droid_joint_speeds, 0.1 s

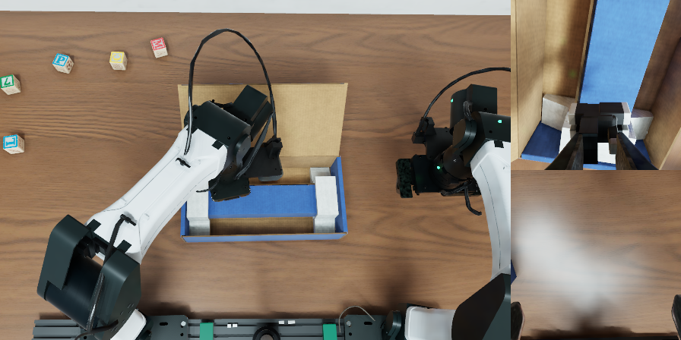R joints -9 88 70 -72 -1 -12, 261 -291 153, 1 -1 -100, 3 -100 1, 93. L joints -34 100 81 -69 0 45, 273 73 136, 1 -1 -100, -98 -21 -1, 22. Camera 40 41 903, 32 -2 -95, 0 -100 2

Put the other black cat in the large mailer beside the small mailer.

[0.00, 0.00, 0.00, 0.00, 0.00, 0.00, 0.00, 0.05, 0.45, 0.55, -0.13, -0.02, 0.23, 0.90]
